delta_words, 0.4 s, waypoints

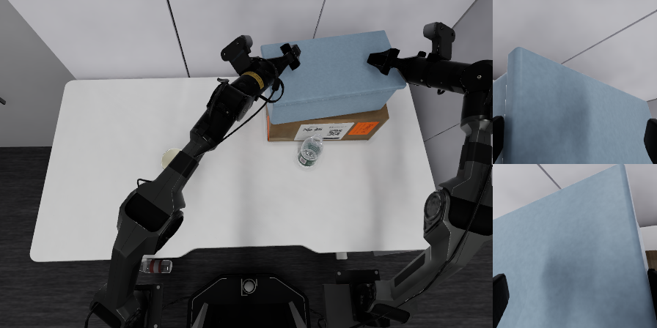R 345 594 480, -46 58 67, 85 51 14, 100. L 81 586 480, 49 41 77, 66 -75 -3, 100. Camera 892, 1 94 34, 100 -1 0

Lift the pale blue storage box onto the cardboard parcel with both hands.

R left 8 down 10 away 1 tipaway 2 ccw 1 tipleft 1 L right 11 down 1 near 10 tipaway 5 cw 2 tipright 1
